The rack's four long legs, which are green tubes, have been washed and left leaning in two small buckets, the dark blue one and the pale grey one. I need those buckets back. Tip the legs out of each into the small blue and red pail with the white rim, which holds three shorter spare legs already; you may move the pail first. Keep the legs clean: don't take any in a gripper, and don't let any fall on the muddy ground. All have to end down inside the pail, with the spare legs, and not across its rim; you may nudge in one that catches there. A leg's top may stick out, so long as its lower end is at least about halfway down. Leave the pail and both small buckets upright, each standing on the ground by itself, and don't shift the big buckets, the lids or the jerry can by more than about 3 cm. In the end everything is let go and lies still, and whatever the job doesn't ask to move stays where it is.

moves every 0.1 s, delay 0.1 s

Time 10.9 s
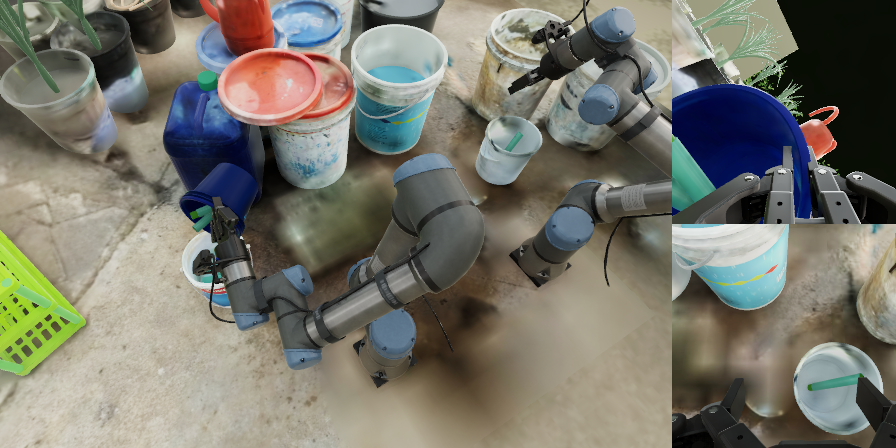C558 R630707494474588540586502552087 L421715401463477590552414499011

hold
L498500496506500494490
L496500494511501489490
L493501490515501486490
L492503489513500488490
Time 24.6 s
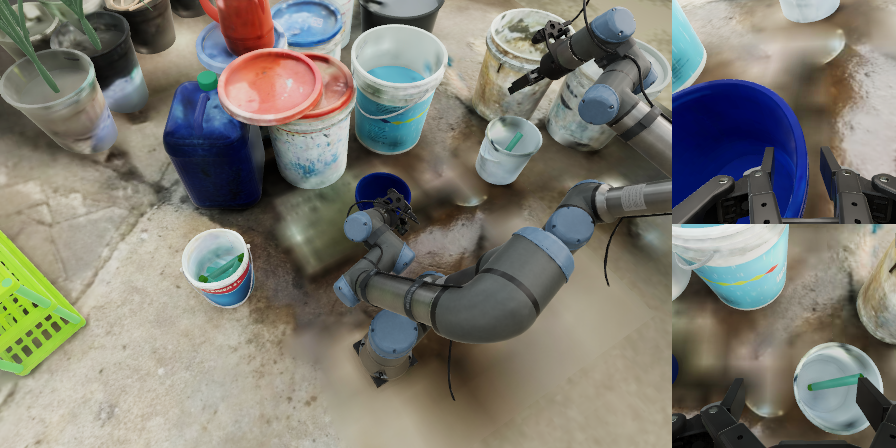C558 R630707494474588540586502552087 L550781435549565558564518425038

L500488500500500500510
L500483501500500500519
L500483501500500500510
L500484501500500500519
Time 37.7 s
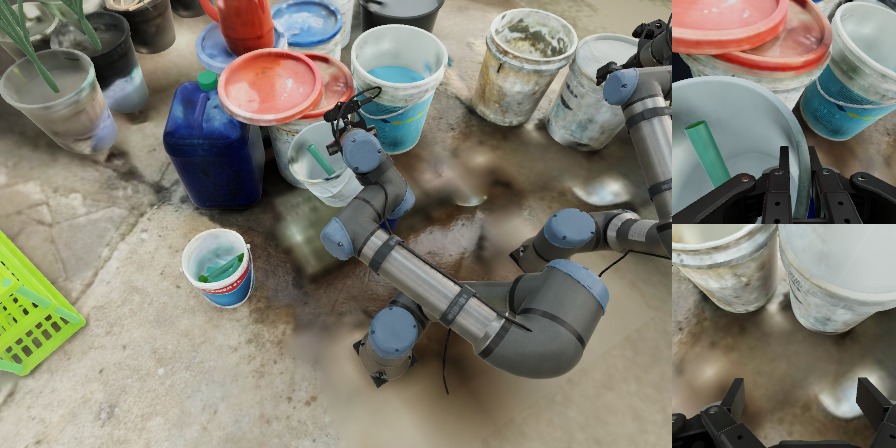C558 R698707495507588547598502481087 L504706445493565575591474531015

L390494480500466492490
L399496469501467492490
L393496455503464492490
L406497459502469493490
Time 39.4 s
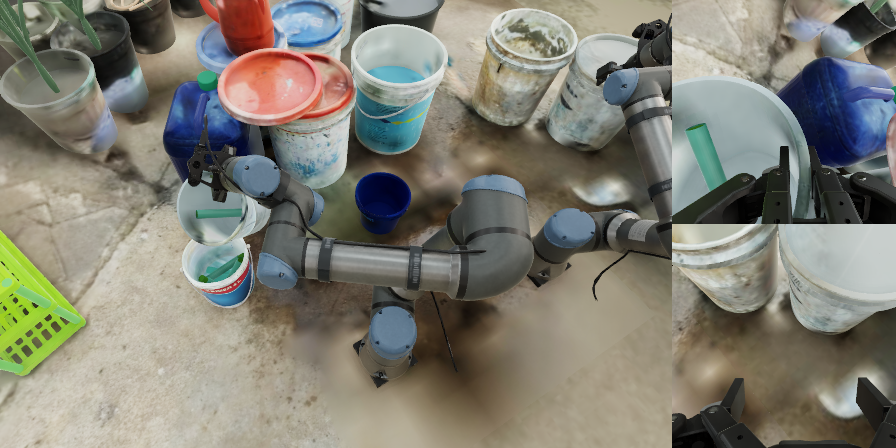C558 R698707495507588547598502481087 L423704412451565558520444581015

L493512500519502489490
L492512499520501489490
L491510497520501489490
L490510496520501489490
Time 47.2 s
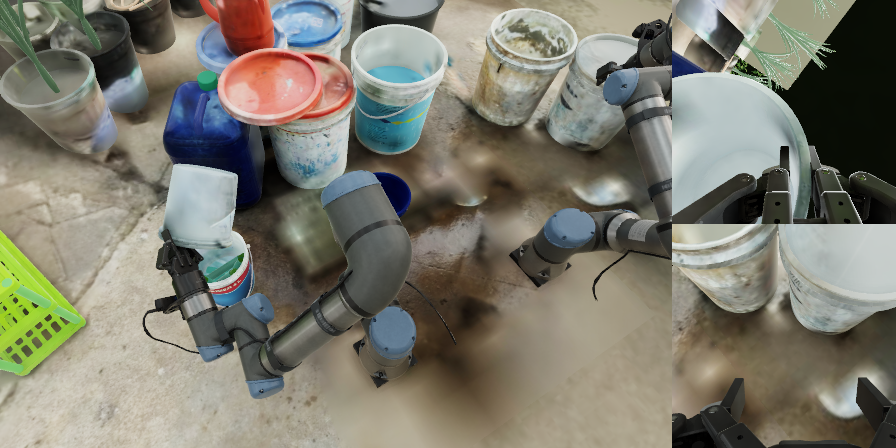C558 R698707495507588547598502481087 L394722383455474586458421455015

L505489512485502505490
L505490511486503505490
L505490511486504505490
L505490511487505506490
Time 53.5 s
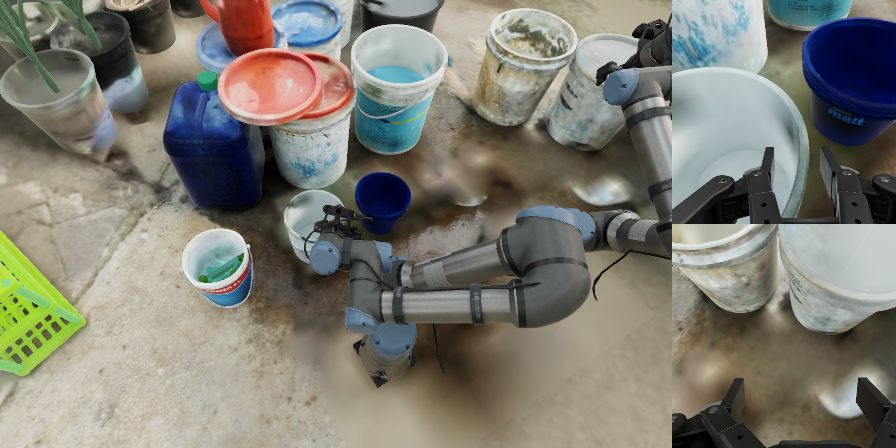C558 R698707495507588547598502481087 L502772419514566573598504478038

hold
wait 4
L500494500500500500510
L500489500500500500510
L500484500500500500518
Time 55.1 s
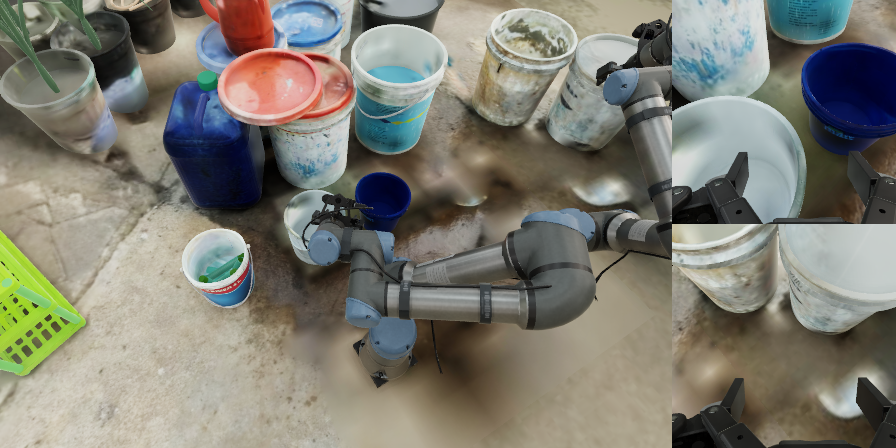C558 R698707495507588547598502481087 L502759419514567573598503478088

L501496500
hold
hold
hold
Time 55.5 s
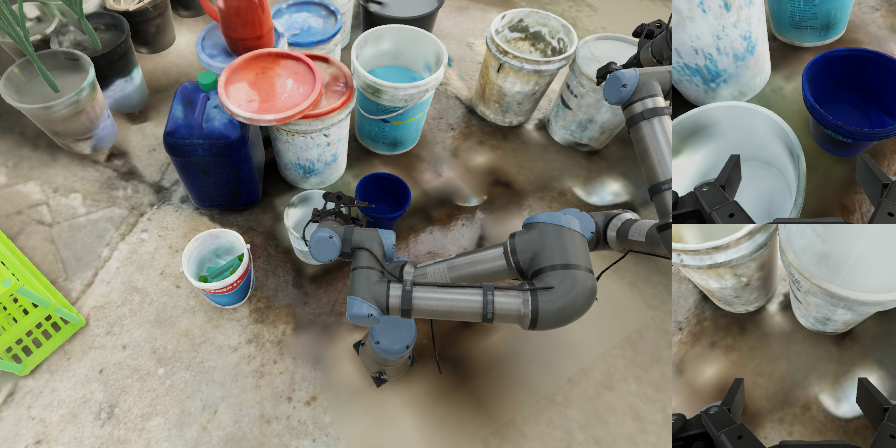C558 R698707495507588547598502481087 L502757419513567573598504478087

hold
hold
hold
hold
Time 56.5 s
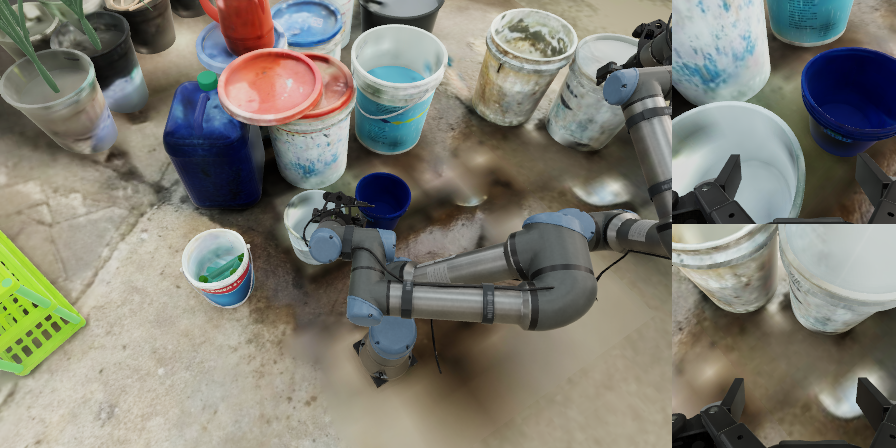C558 R698707495507588547598502481087 L502758419513567573598504478087

done
